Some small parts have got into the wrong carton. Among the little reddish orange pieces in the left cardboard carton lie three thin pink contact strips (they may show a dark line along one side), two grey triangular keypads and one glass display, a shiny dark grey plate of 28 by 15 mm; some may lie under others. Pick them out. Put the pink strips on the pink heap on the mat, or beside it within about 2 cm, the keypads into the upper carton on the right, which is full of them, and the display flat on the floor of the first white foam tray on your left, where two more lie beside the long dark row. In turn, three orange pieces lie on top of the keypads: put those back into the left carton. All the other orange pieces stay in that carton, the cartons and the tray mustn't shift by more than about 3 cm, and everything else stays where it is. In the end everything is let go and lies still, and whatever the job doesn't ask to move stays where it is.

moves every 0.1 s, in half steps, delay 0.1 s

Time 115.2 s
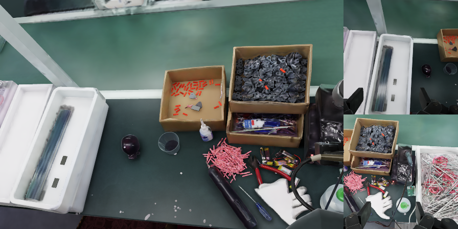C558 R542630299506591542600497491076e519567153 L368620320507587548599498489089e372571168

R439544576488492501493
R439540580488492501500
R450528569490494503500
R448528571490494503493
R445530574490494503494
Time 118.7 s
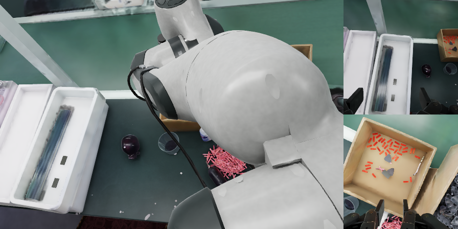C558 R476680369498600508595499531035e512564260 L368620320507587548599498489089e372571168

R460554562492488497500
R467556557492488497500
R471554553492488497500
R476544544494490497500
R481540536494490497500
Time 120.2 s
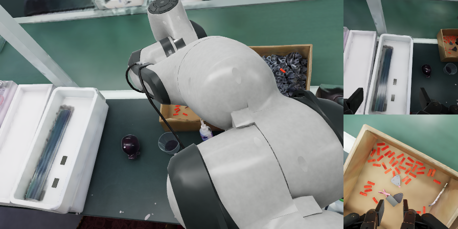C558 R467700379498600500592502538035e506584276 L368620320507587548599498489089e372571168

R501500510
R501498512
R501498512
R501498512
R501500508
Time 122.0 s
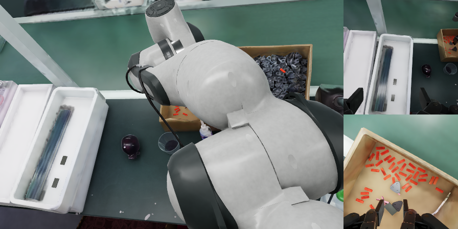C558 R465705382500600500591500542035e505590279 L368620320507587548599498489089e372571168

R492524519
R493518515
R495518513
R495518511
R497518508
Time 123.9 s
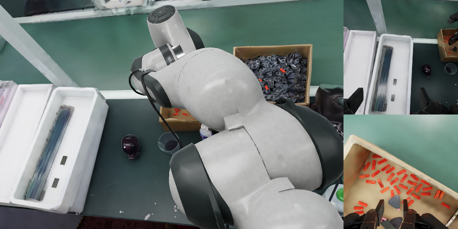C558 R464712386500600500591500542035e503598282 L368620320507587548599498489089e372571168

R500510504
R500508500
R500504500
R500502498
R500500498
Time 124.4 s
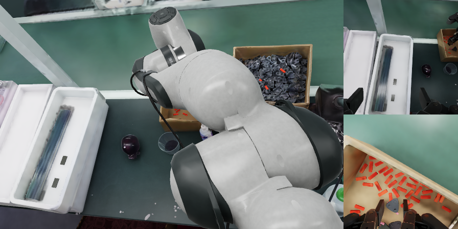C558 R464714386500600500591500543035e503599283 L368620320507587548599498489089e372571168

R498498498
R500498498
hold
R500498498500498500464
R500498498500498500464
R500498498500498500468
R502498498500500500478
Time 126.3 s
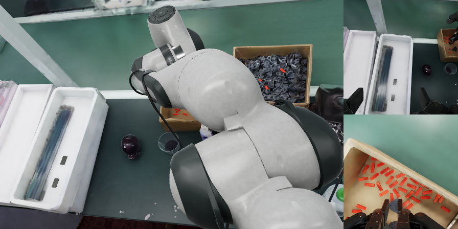C558 R464710387500600501590500543019e503597282 L368620320507587548599498489089e372571168

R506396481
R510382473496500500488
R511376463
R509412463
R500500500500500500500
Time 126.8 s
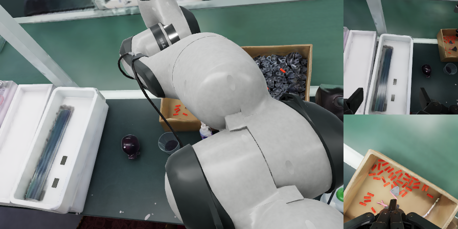C558 R465690387501600503590498543000e504589279 L368620320507587548599498489089e372571168

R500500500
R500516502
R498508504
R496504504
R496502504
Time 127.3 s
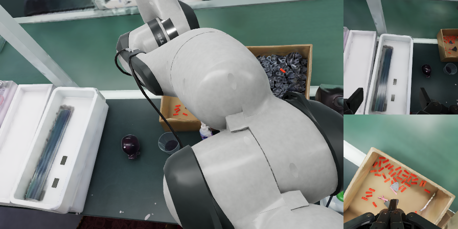C558 R465690387502600502590497543000e504587278 L368620320507587548599498489089e372571168

R496502504
R494510505500500502514
R494518505500500502507
R493548507500502502530
R491570507498504502522
R490568505498506502522
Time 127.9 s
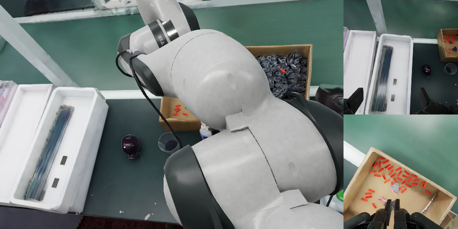C558 R465694387501600502590498543020e504589279 L368620320507587548599498489089e372571168

R491568507498506502513
R491558511498508502500
R491548511498508502500
R491536513500508504500
R491530511500508504500
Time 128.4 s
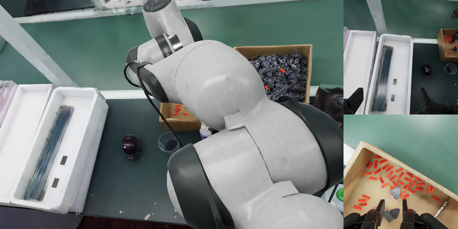C558 R465705386501600500590499543033e503594281 L368620320507587548599498489089e372571168

R491526509500508504500
R491524509500508502500
R491524509500508502500
R491522509500508502500
R491522509500508502500
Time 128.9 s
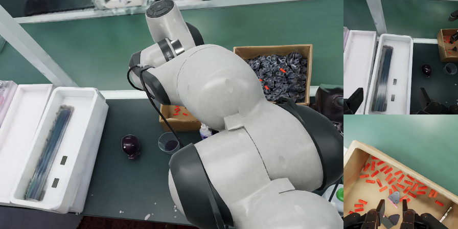C558 R465709387501600500590499543033e503597282 L368620320507587548599498489089e372571168

R491522509500508502500
R491516507500508502500
R491510507500508502500
R491506507500508502500
R491504507500508502500
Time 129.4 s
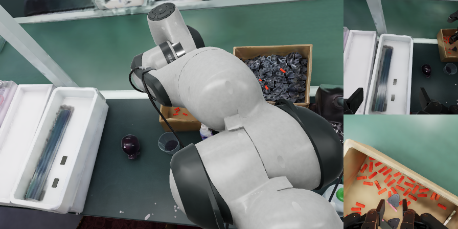C558 R465711387501600500591499542033e503599283 L368620320507587548599498489089e372571168

R491504507500508502500
R490504505500506502500
R492506505
R494504503
R496502500
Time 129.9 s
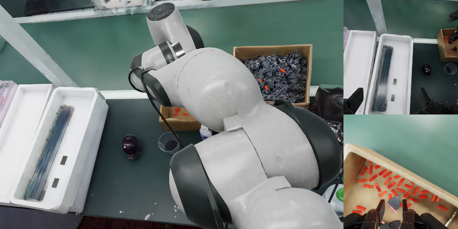C558 R464711388500600500591500540033e503599283 L368620320507587548599498489089e372571168

hold
hold
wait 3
R506504495
R507508493
R509510493
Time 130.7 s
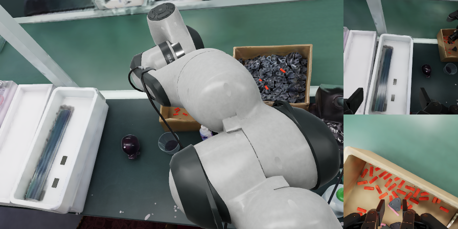C558 R464712388500600500592500540033e503600283 L368620320507587548599498489089e372571168

R507512493
R505512493
R503510494
R502510496
R500508496
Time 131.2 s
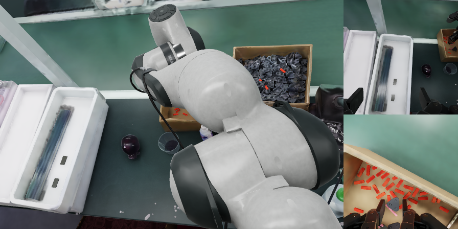C558 R464713387500600500592500539033e503601283 L368620320507587548599498489089e372571168

R500506498
R498506500
R498504500
R498504500
hold
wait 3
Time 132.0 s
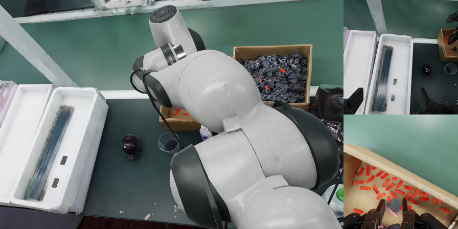C558 R464714387500600500592500539033e503601283 L368620320507587548599498489089e372571168

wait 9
R500502496
R500502496
R500502496
R500502496500500500467
R500502496500500500467
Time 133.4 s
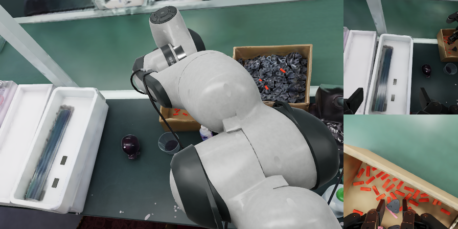C558 R464714388500600501592500540029e503601283 L368620320507587548599498489089e372571168

R500504496500500500471
R499504494498500500480
R499504494498500500480
R499504494498500500480
R499504494
R499504494
R499504494
R499504494
R499504494
R499504494
R499504494
R499504494
R499504494
R499504494
R499504494
R499504494
R499504494
R499504494
R499504494
R499504494
R499504494
R499496494
R499488494
R499468494
R501448494
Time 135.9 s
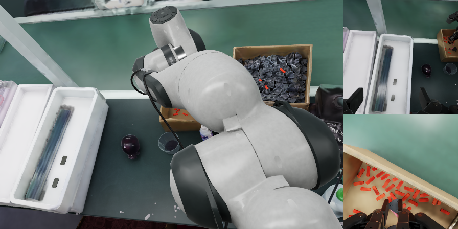C558 R464714387500600501592500540019e503599283 L368620320507587548599498489089e372571168

R503414494
R509384493
R515358489
R518344482
R518380482
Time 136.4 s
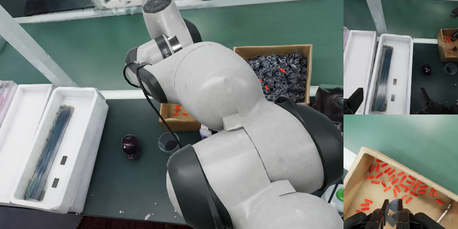C558 R463697386500600501591500541019e503592280 L368620320507587548599498489089e372571168

R517420484
R515458489
R512480495
R510486499
R508482503
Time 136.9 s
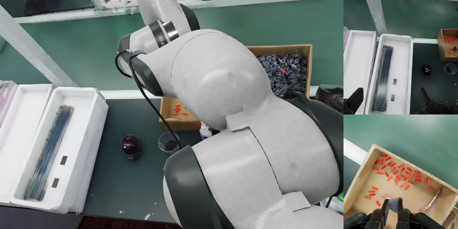C558 R465692384500600500592500540019e505586277 L368620320507587548599498489089e372571168

R504482504
R500484504
R498488504
R496494502
R496500504
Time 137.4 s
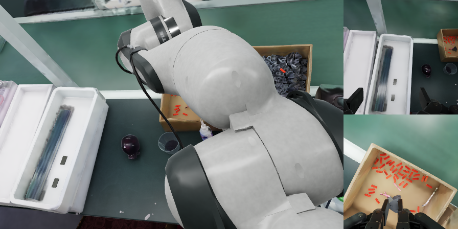C558 R465689384500600500592500540019e505585277 L368620320507587548599498489089e372571168

R498504504
R498504504
R498504504
R498504504
R498504504
R498504504
R498504504
R498504504
R500484504 L515512509498494498493
R502464502 L532524517496490498494
R516444497500502500490 L553540527494482497488
R529432487 L570552538491478495494
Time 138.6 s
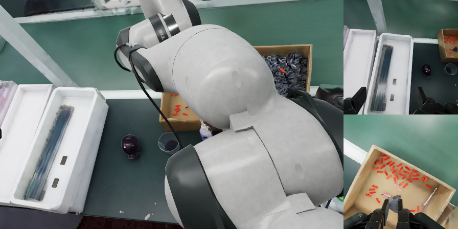C558 R465686385500600500592500540019e506584276 L371622321505588547600498493083e373569170

R540428480 L574556541491478493493
R559436468 L577558545489476493492
R574448457500502500490 L579558545489476493493
R585460446 L583558546489474491495
R573472447 L568542542491480493500
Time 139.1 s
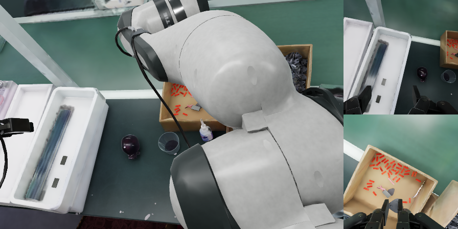C558 R474676384499600500592501538019e509579273 L383632327500591542600496507069e376561179

R573480447 L568540544491480493487
R575488447 L569540546491478491487
R583492444502502500490 L577546549491474491490
R572494449 L562538542493478493500
R576496449 L562540544491478493494
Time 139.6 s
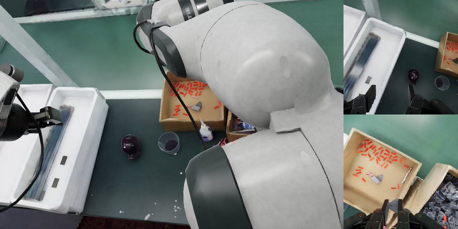C558 R488674378499600498593501537019e515571268 L396641332498593537598494521055e380553193

R578498449 L565544548491476493494
R585500446 L571548552491474493495
R572498451 L562540544493478493500
R574500449 L565542546491478493493
R575500447504502500490 L565544548491478493493
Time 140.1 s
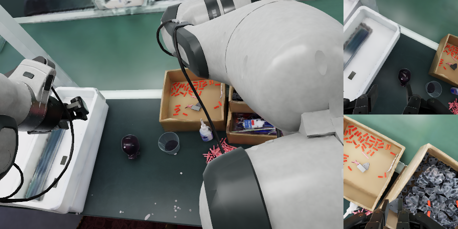C558 R500675374499600498593501537019e519566264 L406649337497595532594492533048e384549206

R583504444 L571548554491476493495
R570502449 L559540547493480495500
R568506451 L561542551493480495494
R564510452 L565546552493478495494
R568514451506502499490 L571550554491474495493
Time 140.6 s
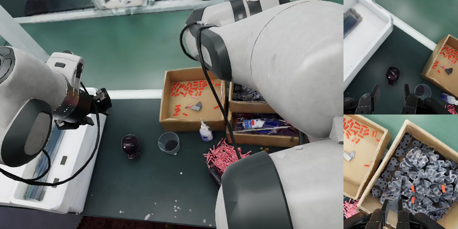C558 R513677369500600498593501536019e522563261 L416657343496596527589492545036e386546222

R556512457 L563542546493480495500
R550514457 L567542550493480493493
R542518460 L569544552491478493493
R543522462 L575550553491476493494
R535518465 L564542544491480493500
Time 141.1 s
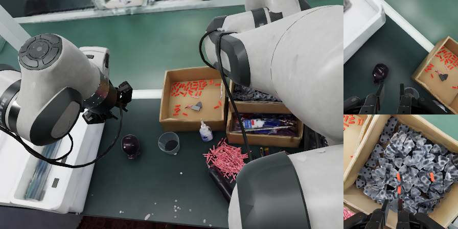C558 R522682365500600499593501536019e525562259 L427665349494597522582492557029e383546241

R527520469 L566546544489478493500
R520520474 L567548546489476493500
R516524476 L577550549489474493500
R512520479 L568542540489480495500
R510518483 L570546540489480495500
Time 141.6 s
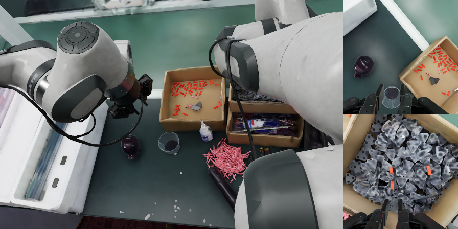C558 R525686363500600499593500535019e526562259 L439674355496599516573492568030e379551261

R509516485 L568550544490478497500
R509516489 L573554549490476497500
R509514489 L560544543492480499500
R509512489 L562548544492480499500
R507508489 L563552546492478499500
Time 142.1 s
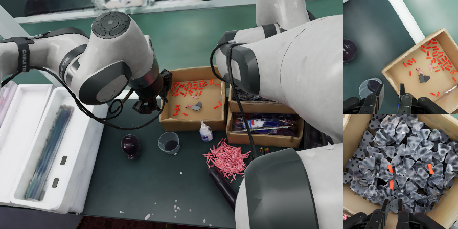C558 R525688362500600499593500535019e526562259 L450682360498600509564494577030e380561277

R507506489 L569556550492476499500
R507504489 L556546543494480501500
R507504489 L556550543494480501500
R507504489 L552548543496480500500
R505500489 L548544544496482502500
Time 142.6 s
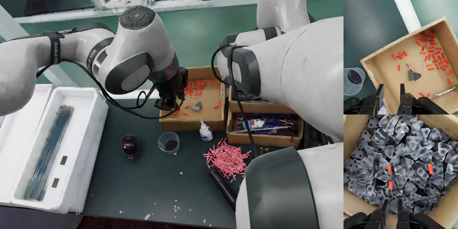C558 R526689362500600500593500536019e526562259 L461691366500600503553497585030e384571288

R503494492 L540536538496486502500
R501494492500502500514 L531534533498488502500
R501494494500502500512 L525528530498488502500
R500496498500500500512 L518526524500490504500
R498496500 L516520523500490504500
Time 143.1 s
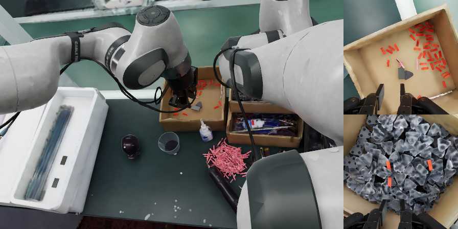C558 R526689361500600500594500535031e526561258 L467698369502600500547499588030e388579293

L514518519500492504500
L512512517500494504500
L507512515500496504500
L505514514
L503514512
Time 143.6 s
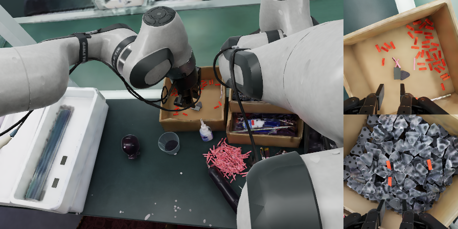C558 R526689361500600501594500535031e526561258 L469701371502600499544500590030e390582295

L503510510
L503506510
L501500510503498506500
L501498510505498506500
L501498510505498506500
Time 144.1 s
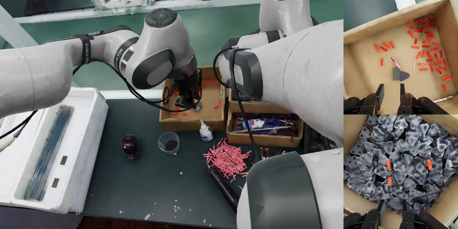C558 R526689361500600501594500535031e526561258 L469703371502600498544500590030e391584296

L499498508502498504500
L499498508
L497498506
L496500504
hold
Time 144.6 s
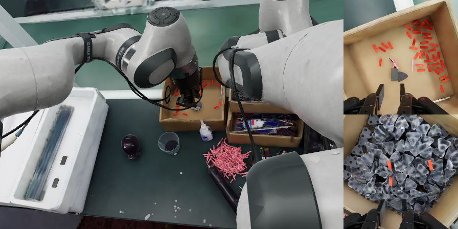C558 R526689361500600501594500535031e526561258 L469702372500600500543500590030e392584296

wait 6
L500512500502500500500
L500524500504500500500
L500534498506500497500
L502538498508500495500
L502536496508500495500
